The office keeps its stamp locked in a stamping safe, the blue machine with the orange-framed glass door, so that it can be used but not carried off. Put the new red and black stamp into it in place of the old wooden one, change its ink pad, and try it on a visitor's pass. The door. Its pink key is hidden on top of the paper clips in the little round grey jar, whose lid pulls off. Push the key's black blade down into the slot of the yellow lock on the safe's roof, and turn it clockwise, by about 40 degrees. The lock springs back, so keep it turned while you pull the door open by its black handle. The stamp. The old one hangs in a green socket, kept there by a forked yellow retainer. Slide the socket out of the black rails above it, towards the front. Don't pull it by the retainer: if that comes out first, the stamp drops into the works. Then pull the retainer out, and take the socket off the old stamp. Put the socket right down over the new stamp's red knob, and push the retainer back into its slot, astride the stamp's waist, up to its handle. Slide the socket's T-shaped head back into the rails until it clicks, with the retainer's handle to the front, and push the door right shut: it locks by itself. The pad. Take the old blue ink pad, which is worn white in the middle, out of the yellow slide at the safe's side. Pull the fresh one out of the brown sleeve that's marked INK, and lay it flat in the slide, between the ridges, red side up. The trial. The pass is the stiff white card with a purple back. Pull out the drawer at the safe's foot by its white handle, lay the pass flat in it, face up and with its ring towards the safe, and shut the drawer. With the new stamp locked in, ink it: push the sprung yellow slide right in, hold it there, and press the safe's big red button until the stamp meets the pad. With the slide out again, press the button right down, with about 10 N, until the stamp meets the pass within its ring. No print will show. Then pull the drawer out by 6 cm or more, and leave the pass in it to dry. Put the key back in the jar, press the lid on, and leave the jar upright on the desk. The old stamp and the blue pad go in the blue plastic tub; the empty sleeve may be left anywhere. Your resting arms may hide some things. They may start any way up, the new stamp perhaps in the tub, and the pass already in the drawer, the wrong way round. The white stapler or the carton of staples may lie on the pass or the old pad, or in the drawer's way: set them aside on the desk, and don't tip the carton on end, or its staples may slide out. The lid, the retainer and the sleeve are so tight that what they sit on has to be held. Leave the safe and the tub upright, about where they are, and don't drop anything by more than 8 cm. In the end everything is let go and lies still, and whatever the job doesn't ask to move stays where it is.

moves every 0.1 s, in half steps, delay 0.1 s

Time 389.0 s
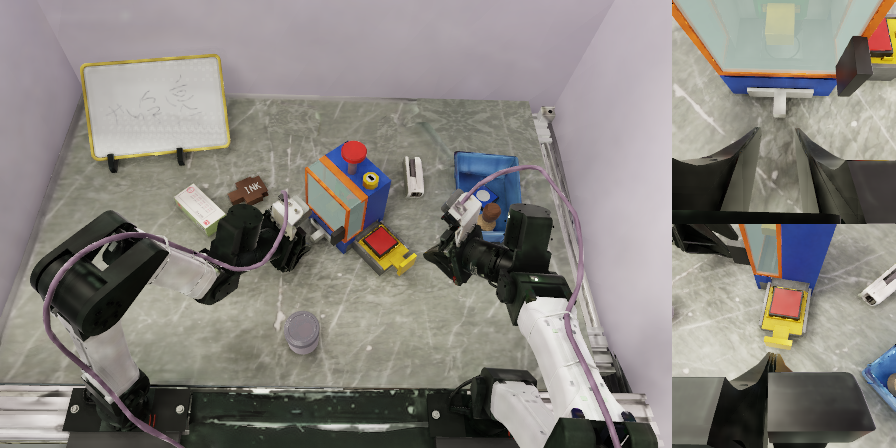C559 R548700359431544557563499577000 L494724377569539561566499425034

L500498497504504499500
L501494499504504499500
L501496499
hold
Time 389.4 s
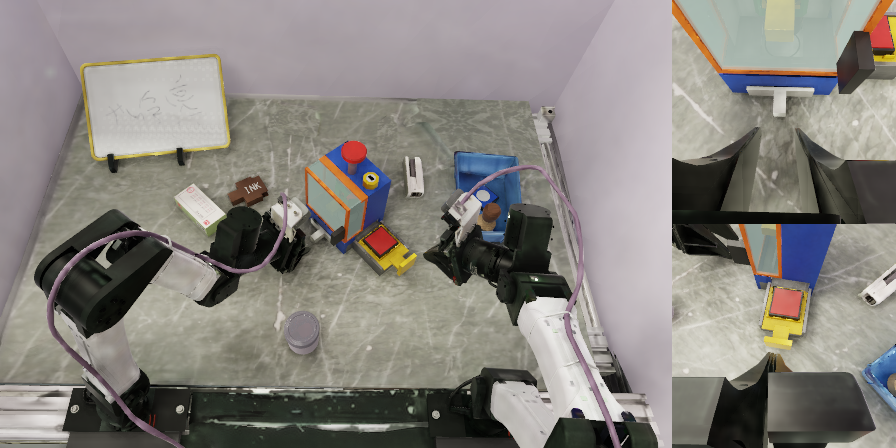C559 R548700359431544557563499577000 L494724377569538561566500425034

hold
hold
hold
hold
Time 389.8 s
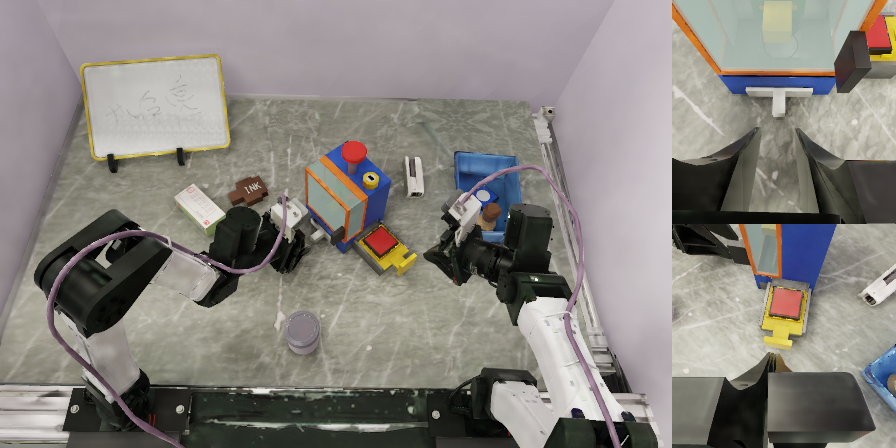C559 R548700359431544557563499577000 L494724377570537561565500424034

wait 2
L507504507
L515508513
L523514522
L531508531
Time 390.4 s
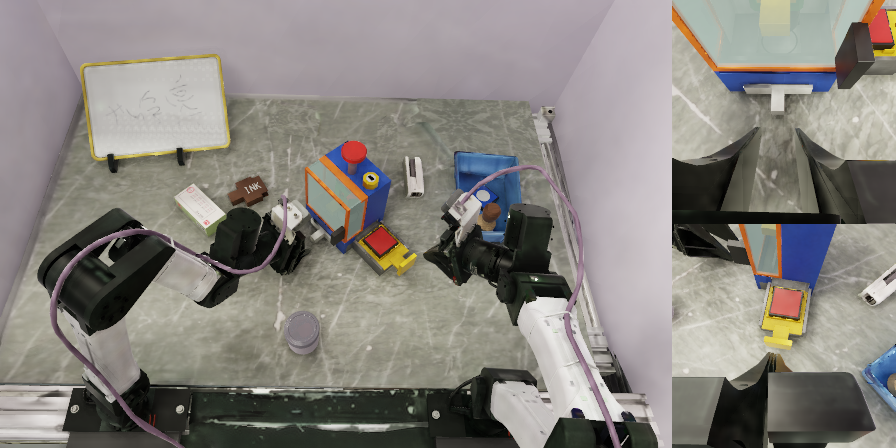C559 R548700359431544557563499577000 L494728377570540559565500424034

L539496540506498495500
L542490543507498493500
L541490539506498495500
L540492534506498495500
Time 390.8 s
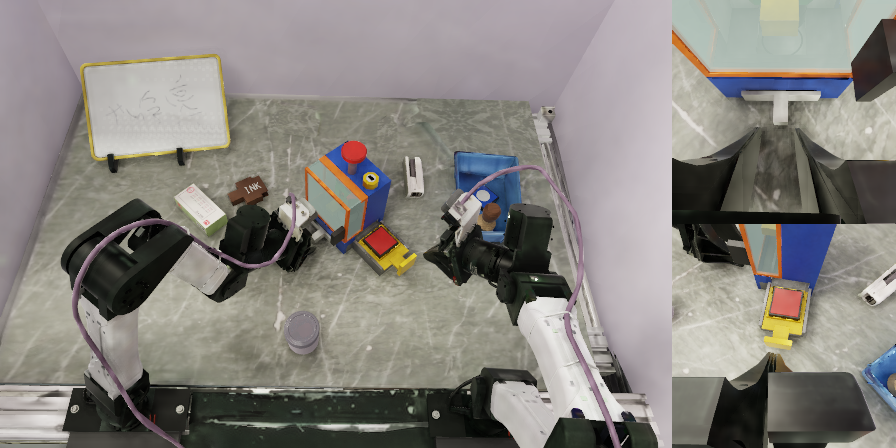C559 R548700359431544557563499577000 L497730381570539560565500424034

L531486525504498496472
L523486517504498496472
L516484512502498496481
L512484516504496496492
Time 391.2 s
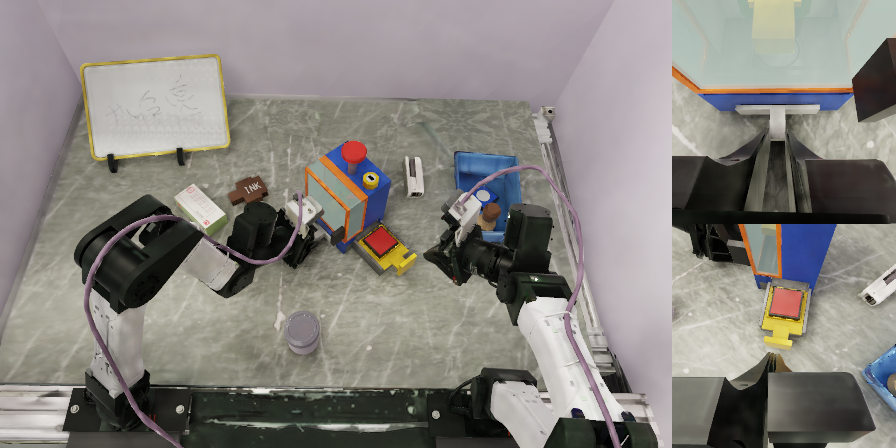C559 R548700359431544557563499577000 L500731382571539559564499423014

L513484515503496497492
L512484516503496497492
L504484507503496497490
L494484500503496497490
L483484491503496497490
L472486482503496497490
L463486471
L460486466
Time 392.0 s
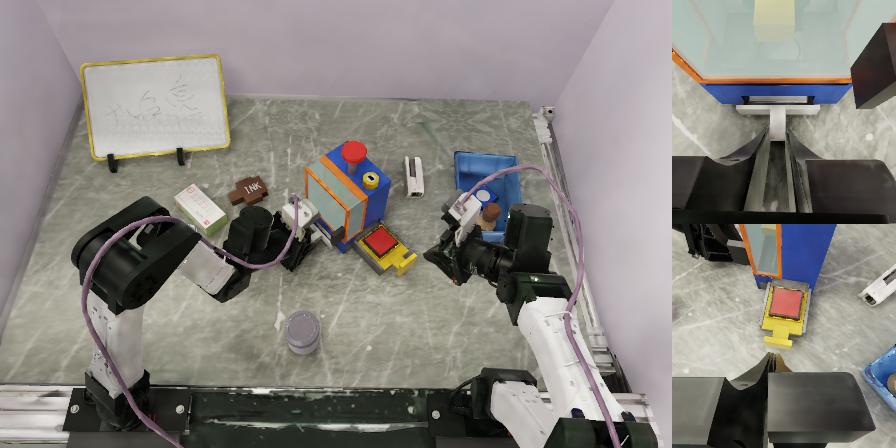C559 R548700359431544557563499577000 L497731380571538560564500424014

L456486461
L454486458
L456486461
L460486466
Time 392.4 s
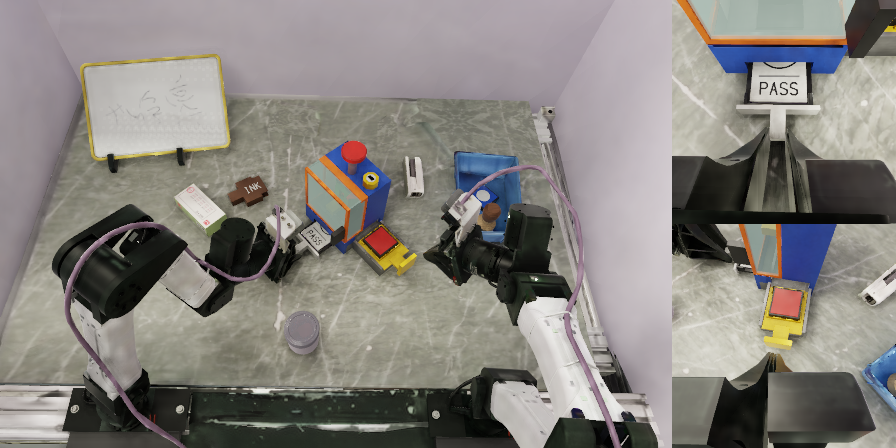C559 R548700359431544557563499577000 L490731374571538560565500424014

L470486473
L476486476
L485486487
L495486494
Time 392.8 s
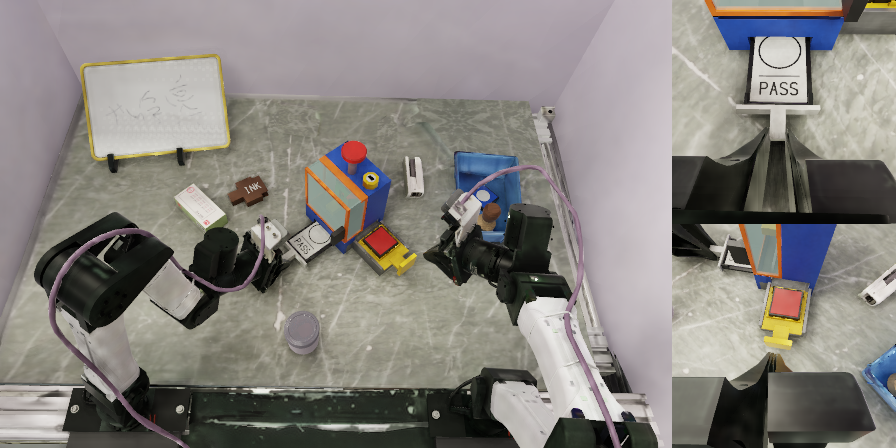C559 R548700359431544557563499577000 L484731369570538560565500424014

L500486500501500499519
L501486501501500499519
L501486501501500499517
L503486500
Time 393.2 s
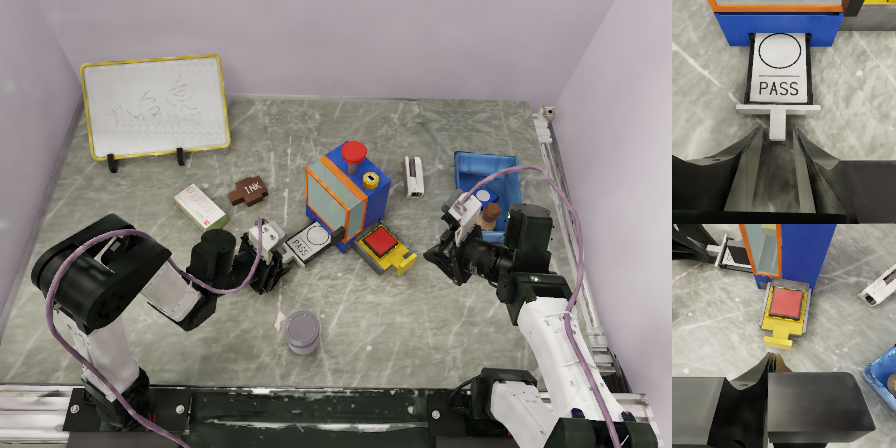C559 R548700359431544557563499577000 L484730369571538560565500424032

L503488500
L501496499
L500504497
L495496494
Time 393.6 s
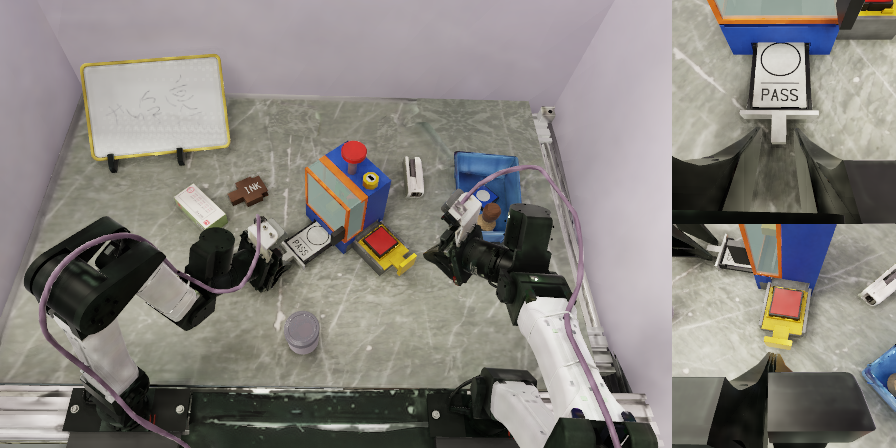C559 R548700359431544557563499577000 L485729369571536560565500424032

L490484492
L485468487
L481458482
L476452476499500501528
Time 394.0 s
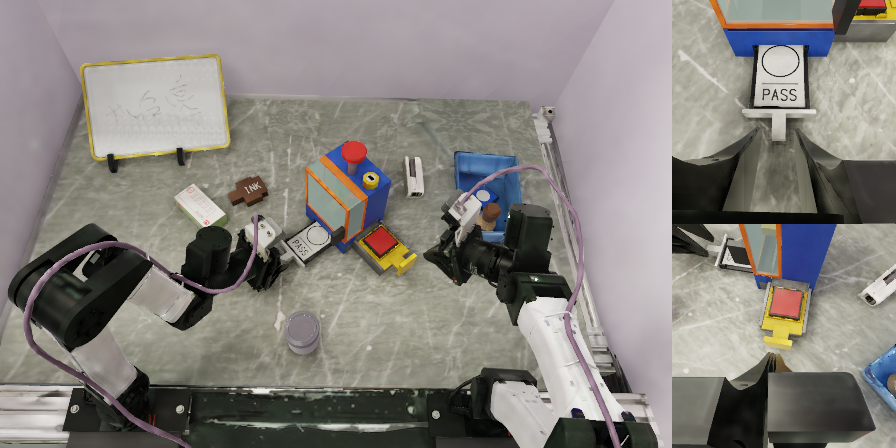C559 R548700359431544557563499577000 L483723368571535561565501424032

L472452472494500503528
L472452472493500504520
L472456472490500507500
L477474475488502508500
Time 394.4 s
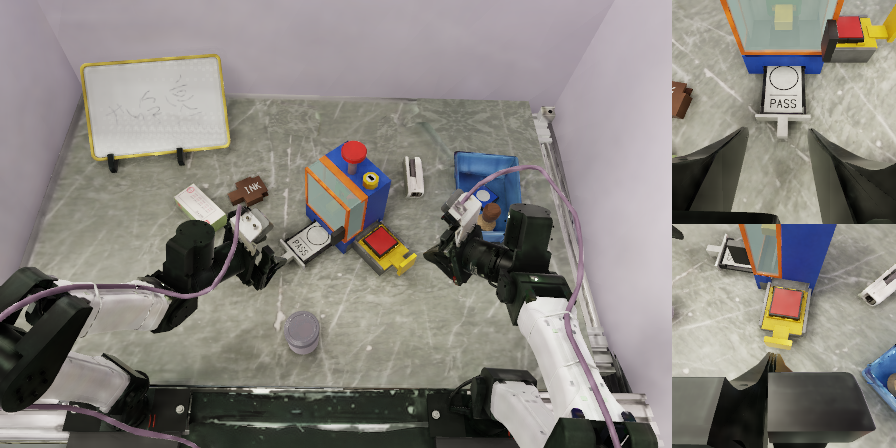C559 R548700359431544557563499577000 L480712366572531563566501425060

L484482482488502508500
L493492493490502507500
L500498500491500505500
L501498504
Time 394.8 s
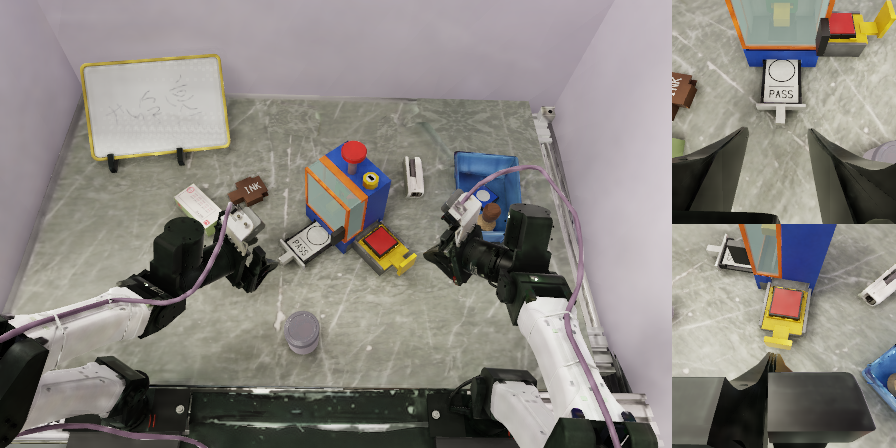C559 R548700359431544557563499577000 L477709362571536561565500424060

L504494507
L505488512
L506484513
L506484513
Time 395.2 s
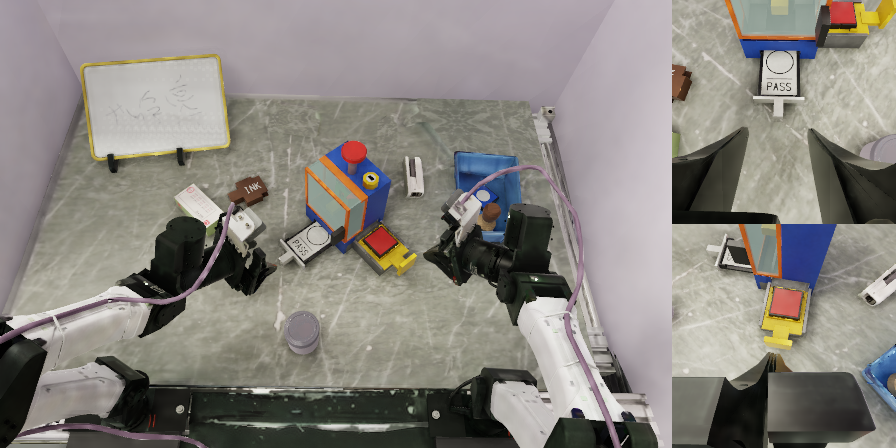C559 R548700359431544557563499577000 L477710362570538560565499424060

L504492507
hold
L500506503
L499506501
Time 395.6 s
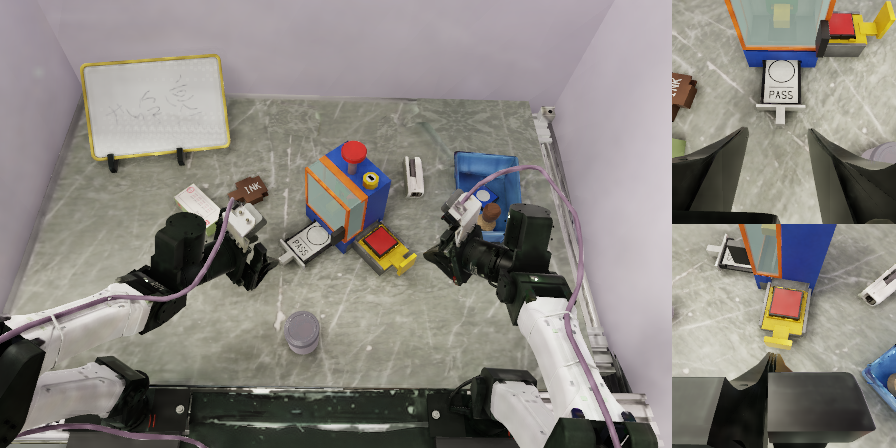C559 R548700359431544557563499577000 L478707363571537561565499424060

L499504501
hold
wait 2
R500500500499500501540
R500500500499500501540
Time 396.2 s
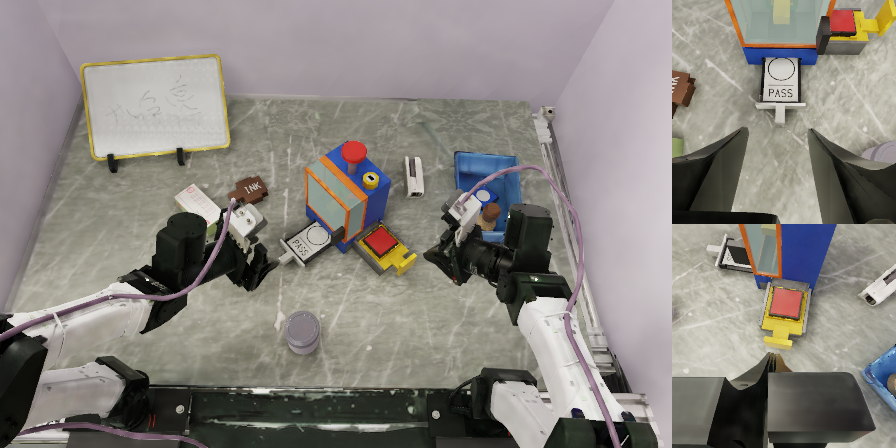C559 R548700359431544557563499577006 L478708363570538560565499424060

R500500500500500500540
R500498500500500500532
R500498500500500500528
R500498500500500500517
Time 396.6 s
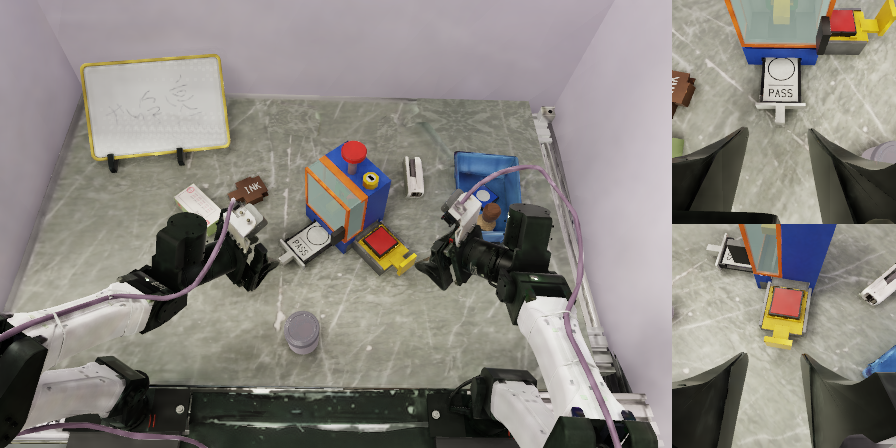C559 R548700359431544557563499577060 L478708363570538560565499424060

hold
hold
hold
hold
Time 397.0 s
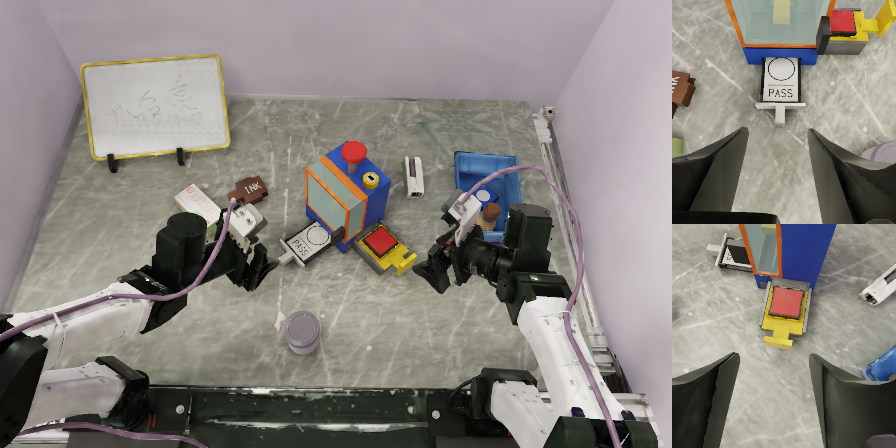C559 R548700359431544557563499577069 L478708363570538560565499424060

hold
hold
hold
hold
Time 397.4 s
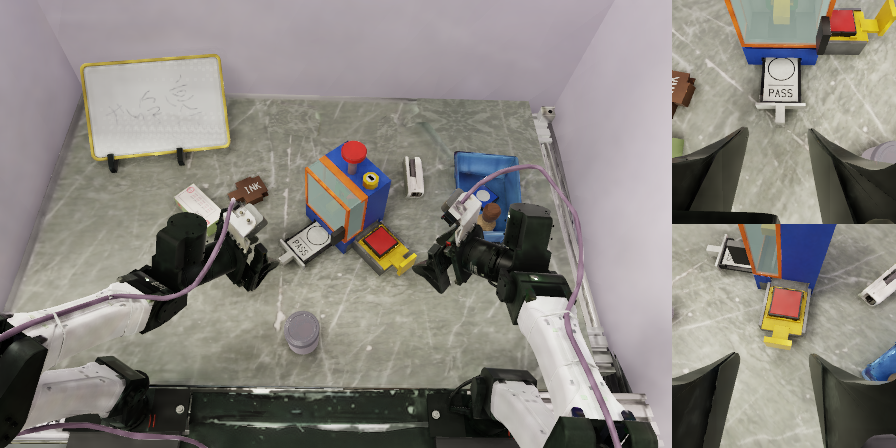C559 R548700359431544557563499577069 L478708363570538560565499424060

hold
hold
hold
hold
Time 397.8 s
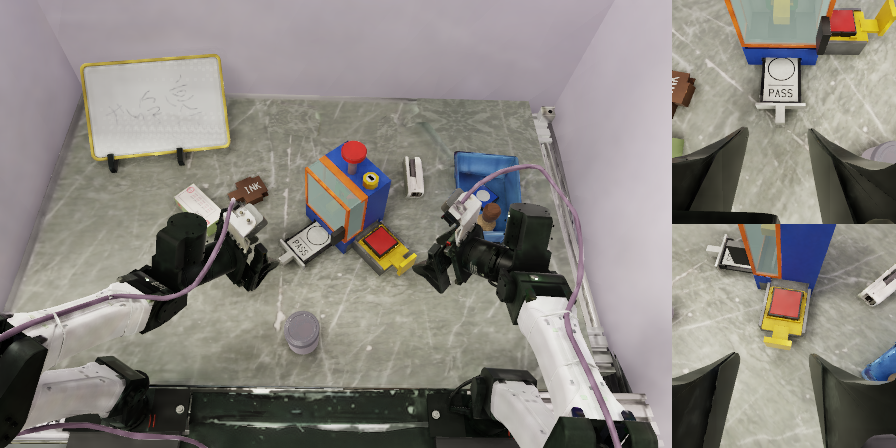C559 R548700359431544557563499577069 L478708363570537560565499424060

done
